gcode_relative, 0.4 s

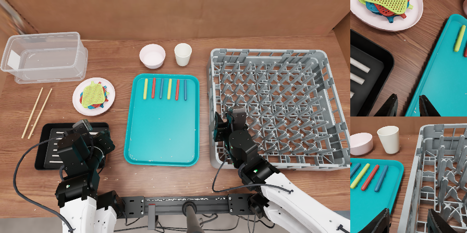R 301 -134 149, 92 14 -38, 11 -99 -8, 32. L 245 285 130, 73 1 -68, 37 -85 38, 22. Camera 70 35 793, 33 0 -94, -2 -100 -1

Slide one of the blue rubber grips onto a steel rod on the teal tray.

T1 G91 G1 X25.6 Y25.8 Z-16.4 A-1.6 B6.4 C-1.2 S31.4
T2 G91 G1 X8.3 Y28.9 Z-9.9 A-6.7 B12.1 C9.9 S20.4
